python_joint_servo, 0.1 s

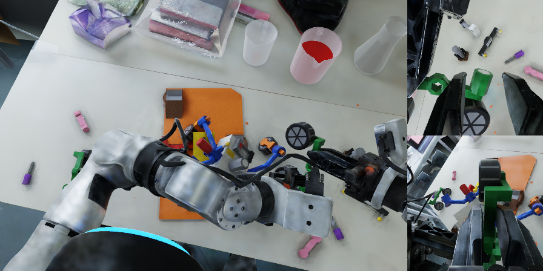R joints -10 -84 -27 -2 97 74 41, 260 -195 229, 48 77 -42, 50 -63 -59, 10. L joints -92 5 -50 -15 -78 71 26, 202 -196 203, 28 -79 -54, -90 -2 -44, 31. Camera 83 -44 682, 37 6 -93, 16 -99 0
right.servo_j([-0.168, -1.470, -0.468, -0.027, 1.701, 1.289, 0.716])
right.gripper.move(0.010)
left.servo_j([-1.600, 0.095, -0.866, -0.268, -1.360, 1.233, 0.446])
left.gripper.move(0.031)

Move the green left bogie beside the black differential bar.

right.servo_j([-0.479, -1.545, -0.040, -0.002, 1.713, 1.260, 0.480])
right.gripper.move(0.000)
left.servo_j([-1.547, 0.245, -0.751, -0.438, -1.494, 1.297, 0.470])
left.gripper.move(0.032)
